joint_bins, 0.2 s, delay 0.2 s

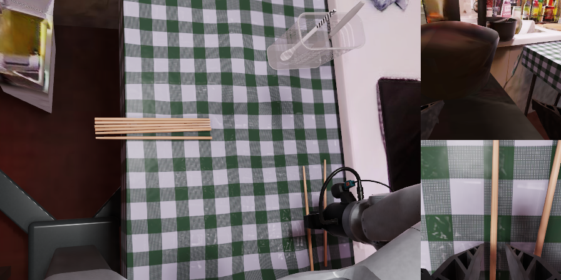R joints 34 -37 -133 -106 119 -10 11, 95 -497 25, 0 0 -100, -1 -100 0, 19. L joints 160 -58 -134 -107 -48 -12 -45, 244 398 178, 88 -37 -30, -38 -92 3, 83. Camera 150 14 857, 14 -32 -94, -6 -95 31

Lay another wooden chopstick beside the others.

126 130 131 129 127 129 127 63 128 128 128 128 128 128 128 255
